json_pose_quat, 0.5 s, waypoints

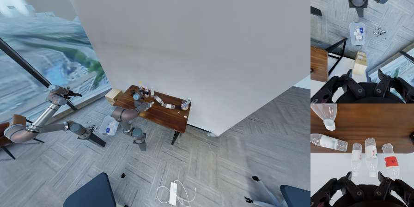R 616 -452 199, 87 -30 -40, 33 94 1, 88. L 370 469 261, 48 0 -88, -2 100 -1, 87. Camera -422 -669 1125, 65 5 -76, 7 -100 0
{"right": {"position": [0.616, -0.452, 0.199], "rotation": [0.543, 0.142, 0.823, -0.090], "gripper": 0.088}, "left": {"position": [0.370, 0.469, 0.261], "rotation": [0.249, -0.009, 0.968, -0.003], "gripper": 0.087}}

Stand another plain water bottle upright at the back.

{"right": {"position": [0.591, -0.628, 0.131], "rotation": [0.395, 0.436, 0.796, -0.141], "gripper": 0.087}}
